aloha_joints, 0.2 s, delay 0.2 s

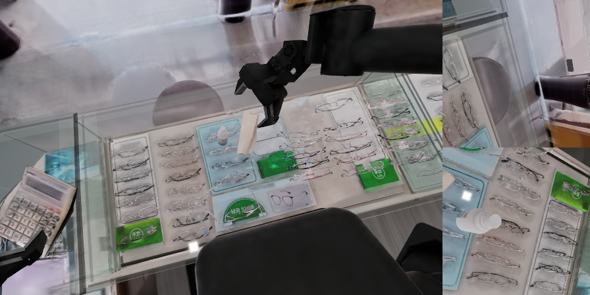R joints 65 -140 -44 -100 -60 4 47, 431 -90 132, -16 54 -82, 96 29 1, 107. L joints 27 23 66 -153 1 75 -86, 256 434 227, 75 -34 -58, -39 -92 4, 107. Camera 162 43 732, 30 -7 -95, -23 -97 0
[0.472, 0.409, 1.160, -2.670, 0.019, 1.315, -1.509, 1.00, 1.129, -2.440, -0.774, -1.740, -1.043, 0.067, 0.820, 1.00]

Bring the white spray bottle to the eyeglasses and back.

[0.472, 0.409, 1.160, -2.670, 0.019, 1.315, -1.509, 1.00, 1.165, -2.548, -0.754, -1.692, -1.080, 0.014, 0.798, 1.00]
